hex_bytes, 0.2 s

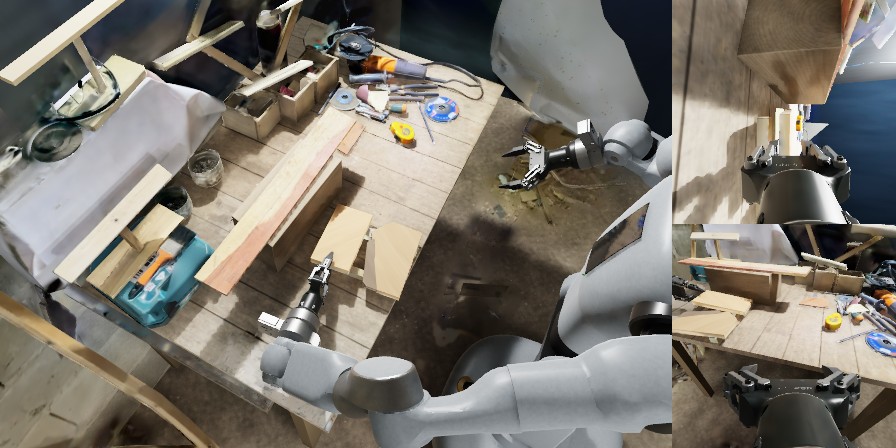R 419 1013 807, -79 57 20, 24 0 97, 102. L -25 1066 575, 30 23 93, 7 -97 22, 36. Camera 1130, -1 84 54, 100 1 0

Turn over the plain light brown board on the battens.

80080080080080080000080976C81A869807809A08
